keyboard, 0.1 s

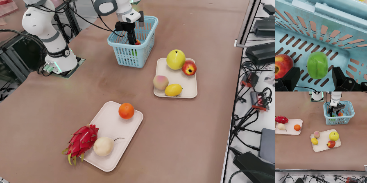R -87 642 919, 14 99 -3, 0 -3 -100, 67. Camera 732, -8 75 65, 99 11 0

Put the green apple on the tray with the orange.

> f6 s1
